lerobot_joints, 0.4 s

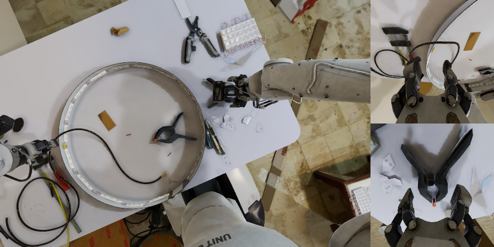R joints -152 45 113 -101 -9 -11 21, 374 -259 23, 11 25 -96, 91 -42 0, 97. L joints 9 -28 -7 -82 0 29 -76, 448 405 141, 4 2 -100, 18 -98 -1, 52. Camera 341 -40 759, 0 0 -100, -40 -91 0
{"right_j1.pos": -152.5, "right_j2.pos": 45.4, "right_j3.pos": 113.4, "right_j4.pos": -101.2, "right_j5.pos": -9.0, "right_j6.pos": -10.7, "right_j7.pos": 21.1, "right_grip.pos": 81, "left_j1.pos": 9.0, "left_j2.pos": -28.4, "left_j3.pos": -6.9, "left_j4.pos": -81.7, "left_j5.pos": -0.5, "left_j6.pos": 28.9, "left_j7.pos": -76.2, "left_grip.pos": 43}

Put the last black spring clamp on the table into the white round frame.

{"right_j1.pos": -153.6, "right_j2.pos": 45.8, "right_j3.pos": 113.7, "right_j4.pos": -100.6, "right_j5.pos": -9.4, "right_j6.pos": -9.9, "right_j7.pos": 20.4, "right_grip.pos": 48, "left_j1.pos": 9.0, "left_j2.pos": -28.4, "left_j3.pos": -6.9, "left_j4.pos": -81.7, "left_j5.pos": -0.5, "left_j6.pos": 28.9, "left_j7.pos": -76.2, "left_grip.pos": 44}
